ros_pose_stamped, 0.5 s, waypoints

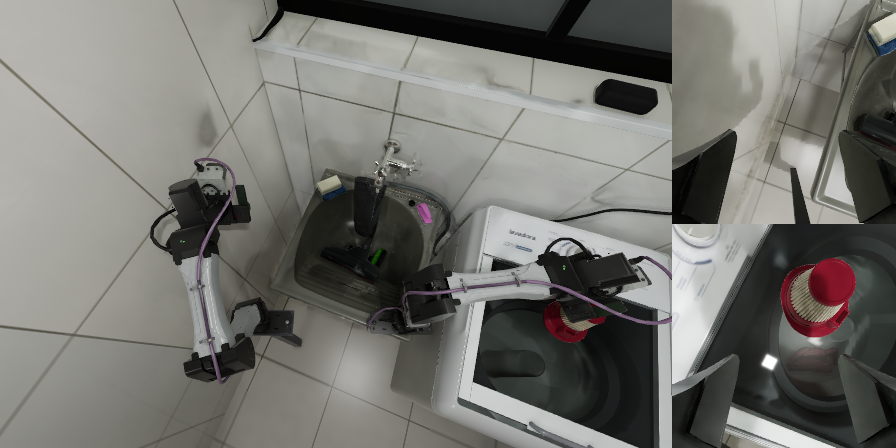R 39 -606 261, 8 -75 -66, -99 -14 4, 87. L 273 273 302, 84 -1 -55, -1 -100 -1, 87. Camera -128 -37 970, 46 2 -89, 1 -100 -2
right_pose: {position: {x: 0.0393, y: -0.6063, z: 0.2615}, orientation: {x: 0.692, y: -0.590, z: 0.300, w: 0.287}}
right_gripper: {position: 0.0870}
left_pose: {position: {x: 0.2733, y: 0.2735, z: 0.3016}, orientation: {x: 0.880, y: -0.006, z: 0.475, w: 0.000}}
left_gripper: {position: 0.0870}

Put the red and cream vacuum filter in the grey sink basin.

right_pose: {position: {x: 0.0048, y: -0.6308, z: 0.2616}, orientation: {x: 0.642, y: -0.624, z: 0.302, w: 0.327}}
